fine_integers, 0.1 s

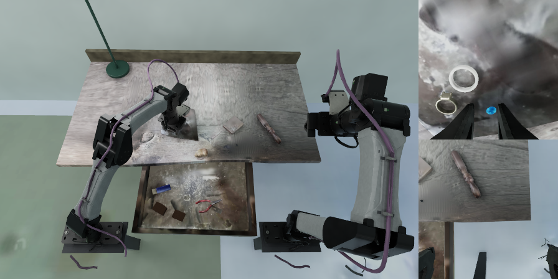R 275 -400 298, 45 -1 -90, 0 -100 1, 90. L 430 97 19, 5 0 -100, -50 -86 -3, 19. Camera -80 -41 877, 47 -2 -88, 0 -100 2
27505,-40004,29843,30439,23,7160,8960,42966,9696,1868,-30208,8133,-806,1935

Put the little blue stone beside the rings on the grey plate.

27517,-39986,29853,30447,28,7173,8960,43670,9543,4243,-30280,8283,-1783,1942
